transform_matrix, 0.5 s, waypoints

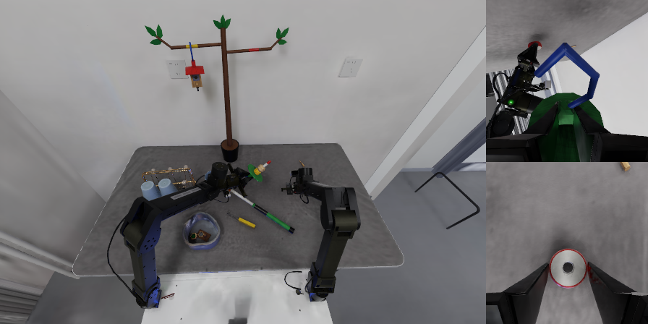R 454 -325 39, 56 1 -83, 1 -100 0, 46. L 414 -82 205, 47 -81 -36, 88 41 24, 16. Camera -125 -22 880, 68 -3 -73, -4 -100 1
right matrix: 0.826 0.014 0.564 0.454 0.012 -1.000 0.006 -0.325 0.564 0.001 -0.826 0.039; gripper: 0.046
left matrix: 0.045 0.881 0.470 0.414 0.426 0.409 -0.807 -0.082 -0.903 0.237 -0.358 0.205; gripper: 0.016

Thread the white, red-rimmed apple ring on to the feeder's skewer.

right matrix: 0.817 0.188 0.546 0.433 -0.018 -0.937 0.349 -0.284 0.577 -0.294 -0.762 0.139; gripper: 0.000
left matrix: 0.049 0.884 0.465 0.414 0.437 0.400 -0.806 -0.082 -0.898 0.243 -0.366 0.204; gripper: 0.000
